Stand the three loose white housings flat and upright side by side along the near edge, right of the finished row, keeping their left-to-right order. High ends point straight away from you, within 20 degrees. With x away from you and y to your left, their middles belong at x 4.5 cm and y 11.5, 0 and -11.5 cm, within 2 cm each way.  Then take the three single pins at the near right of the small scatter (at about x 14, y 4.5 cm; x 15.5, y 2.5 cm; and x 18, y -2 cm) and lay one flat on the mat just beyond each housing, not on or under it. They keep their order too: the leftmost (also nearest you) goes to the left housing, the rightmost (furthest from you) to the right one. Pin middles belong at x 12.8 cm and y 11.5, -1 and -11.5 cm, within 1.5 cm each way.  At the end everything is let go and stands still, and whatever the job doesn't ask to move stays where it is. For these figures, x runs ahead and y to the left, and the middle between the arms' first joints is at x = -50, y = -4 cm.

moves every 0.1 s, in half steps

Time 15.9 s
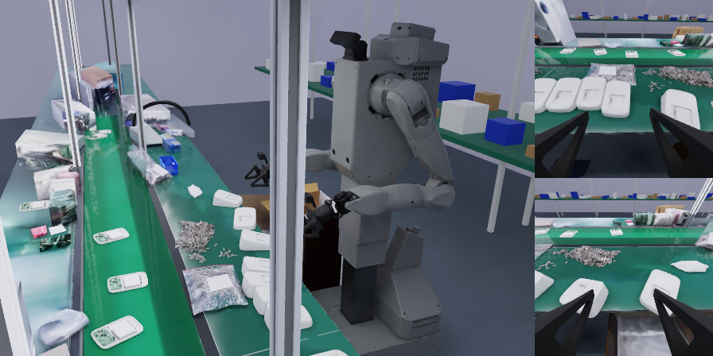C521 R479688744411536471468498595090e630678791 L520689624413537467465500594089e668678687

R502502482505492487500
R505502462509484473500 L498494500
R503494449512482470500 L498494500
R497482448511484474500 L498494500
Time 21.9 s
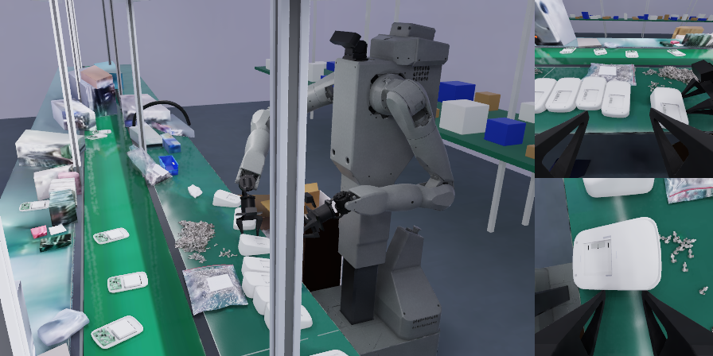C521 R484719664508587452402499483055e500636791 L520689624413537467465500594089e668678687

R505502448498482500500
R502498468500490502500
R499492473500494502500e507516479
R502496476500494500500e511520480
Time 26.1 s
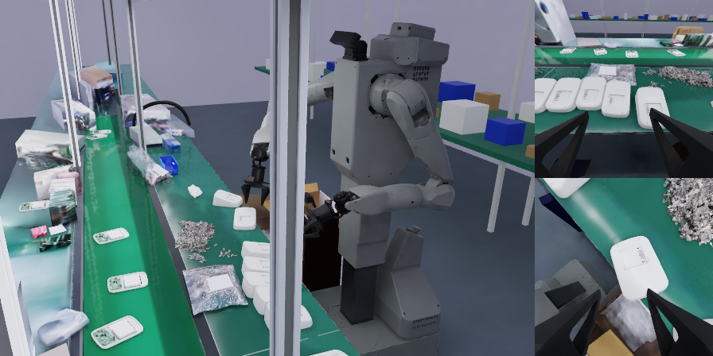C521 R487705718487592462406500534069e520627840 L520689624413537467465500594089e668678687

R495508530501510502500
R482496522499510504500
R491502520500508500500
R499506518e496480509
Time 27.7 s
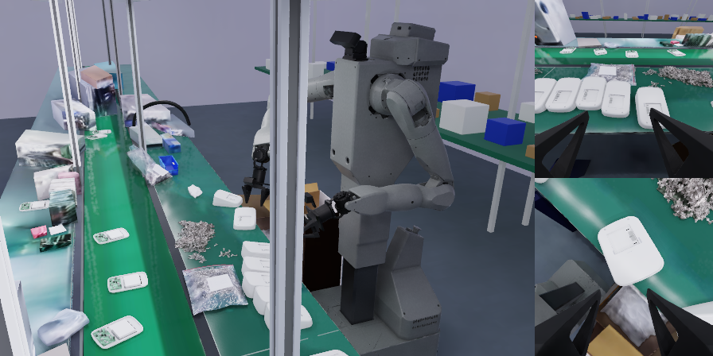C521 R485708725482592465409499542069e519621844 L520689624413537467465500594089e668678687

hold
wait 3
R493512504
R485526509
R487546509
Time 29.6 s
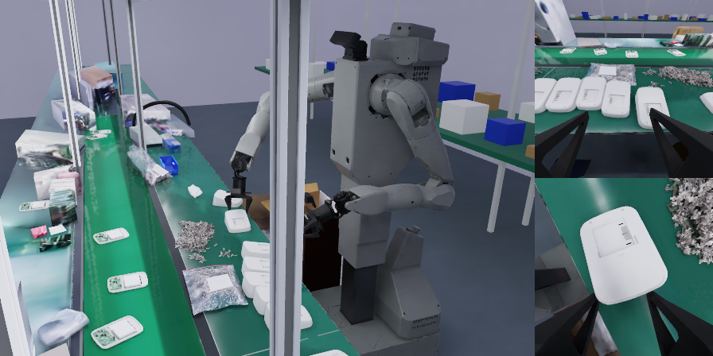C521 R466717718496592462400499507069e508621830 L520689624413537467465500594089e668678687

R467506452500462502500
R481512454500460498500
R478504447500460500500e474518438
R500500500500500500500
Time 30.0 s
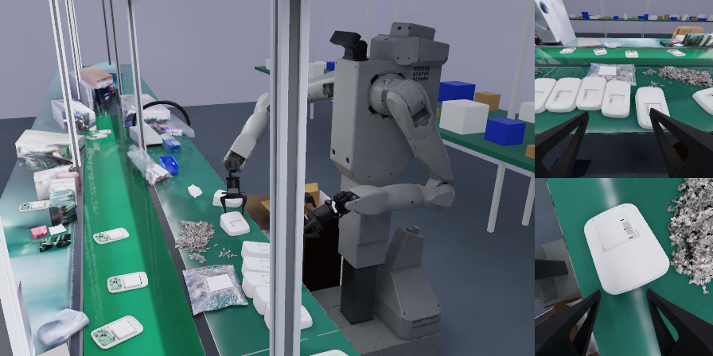C521 R462716715500592461400498495070e506622826 L520689624413537467465500594089e668678687

R500500500500500500500
R534500496498492491500
R510514511503494497500
R492504506
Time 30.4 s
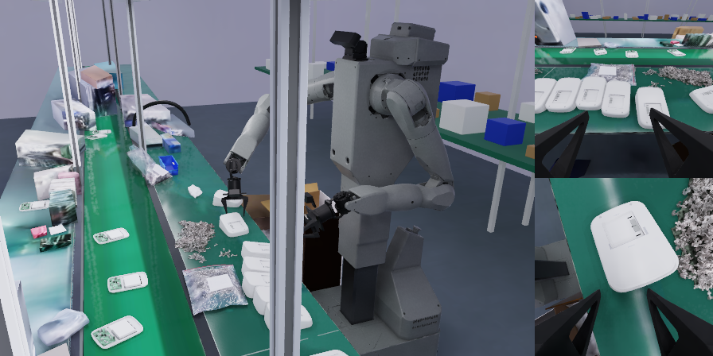C521 R465717713503591460400501493070e506623825 L520689624413537467465500594089e668678687

hold
hold
hold
R491508494504502501500
R485518488507504504500
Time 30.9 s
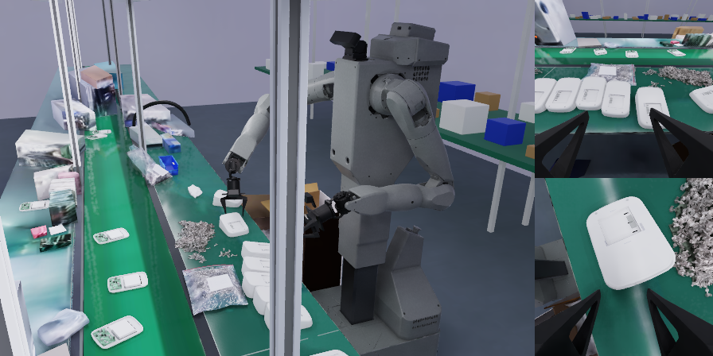C521 R463718715502592461400500495070e506624825 L520689624413537467465500594089e668678687

R481518485509504504500
R490512475506500501500e495526470
R490496467502492500500e493518469
R490488467500486500500
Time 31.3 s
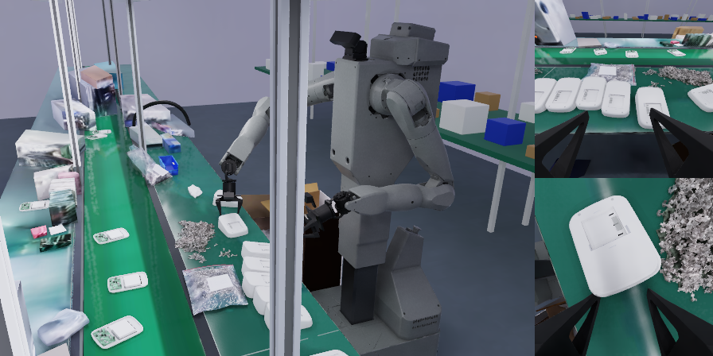C521 R459718711500594465400498493070e504626819 L520689624413537467465500594089e668678687

R493496463502474499500
R488494448500466500500
R483492436498462501500e477510434
R490496432498460501500e482518432
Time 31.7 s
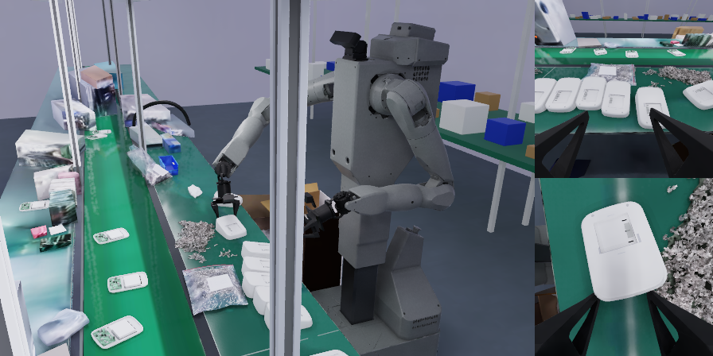C521 R456716702509594466405498470070e499625809 L520689624413537467465500594089e668678687

R498502434498460500500
R507512440500460498500
R510506436500458498500
R511498431500458500500e494522424
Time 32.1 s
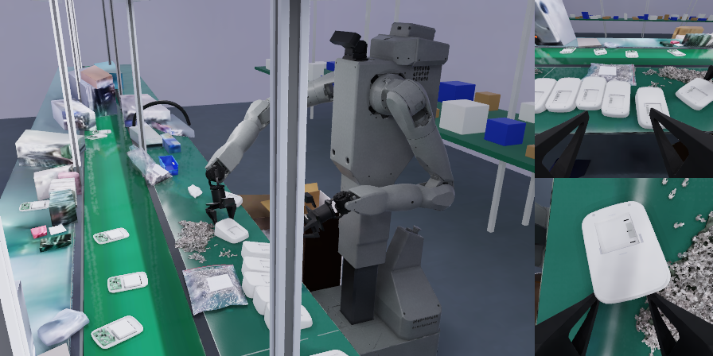C521 R455718693518594471417499444070e495626796 L520689624413537467465500594089e668678687

R511496431500458500500e498528425
R515502432496460499500
R525514442500460498500
R524508444502458499500
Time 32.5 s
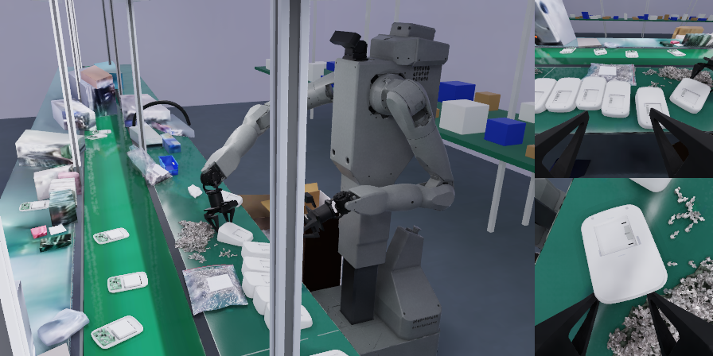C521 R456718682525594476436498424070e495629782 L520689624413537467465500594089e668678687

R527502441500458498500e506518425
R530496437498458500500e510520428
R539504444498464500500
R544512464500468498500
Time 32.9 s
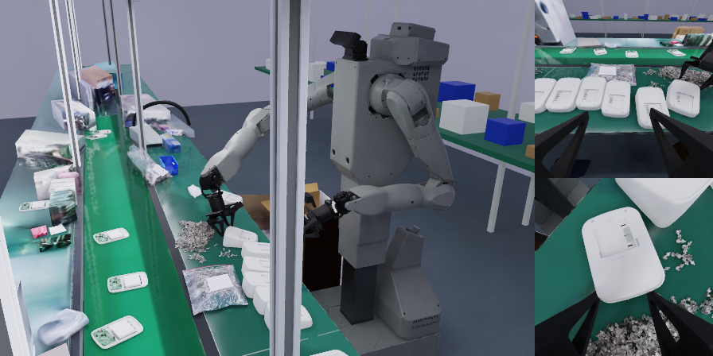C521 R461716671530594483459497409071e495631770 L520689624413537467465500594089e668678687

R537508474502472499500
R529504483502478499500e510516478
R526504486500484498500e512518485
R528508488499488498500
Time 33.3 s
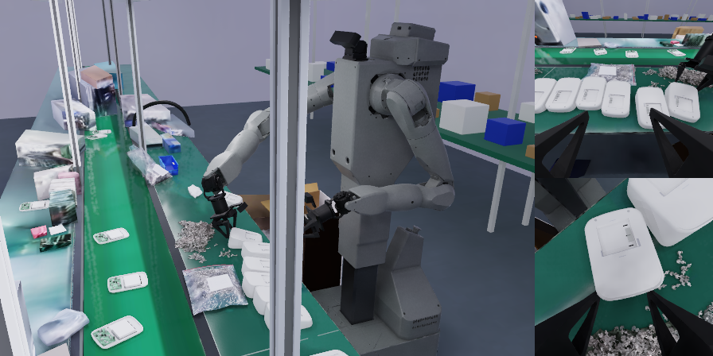C521 R464716668532594488471497404070e496632765 L520689624413537467465500594089e668678687

R528512497500488498500
R528512495500488498500
R531510493502486499500
R531510493502486499500
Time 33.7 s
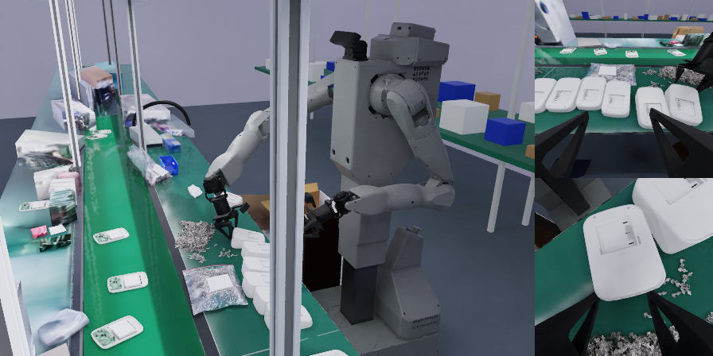C521 R467717667533594490477497403070e496632765 L520689624413537467465500594089e668678687

R524508494500490498500e508514492
R516506496e507514496
R513508499
R510508501
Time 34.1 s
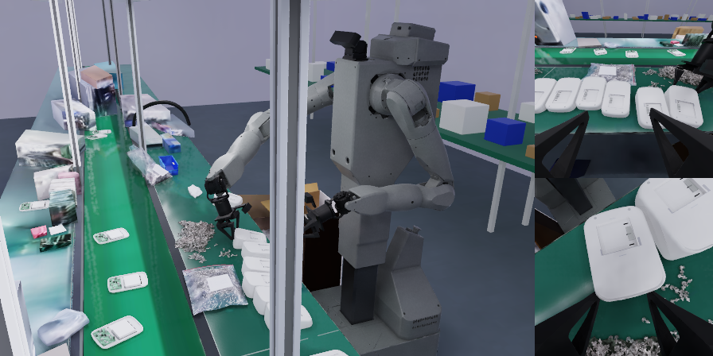C521 R468717667533594491480497402070e497634764 L520689624413537467465500594089e668678687

R511508499
R510506501
R508506500
R508506500
R508506500
R511504497502492499500
R517504492502486499500
R517504492500488500500
R511498488500488500500
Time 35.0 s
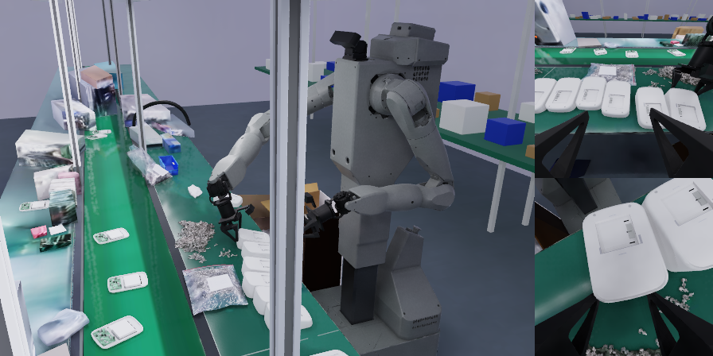C521 R472718665535593494488498401071e498634762 L520689624413537467465500594089e668678687

R504494493500488500500
R502494492500490502500
R497492495
R495492497
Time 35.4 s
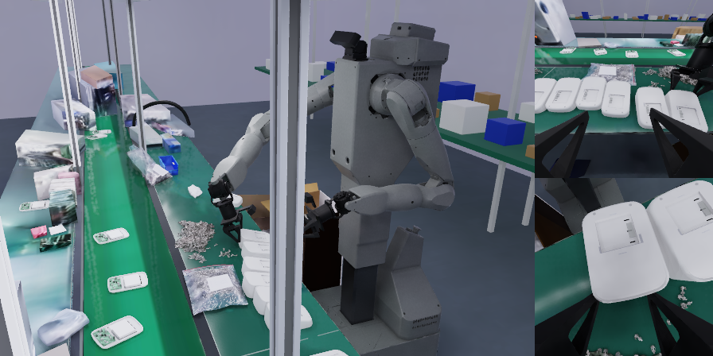C521 R473718665535593496494498400071e498634760 L520689624413537467465500594089e668678687

R492492498
R492492498
R494494499
R494494499
R494494499
R496496499
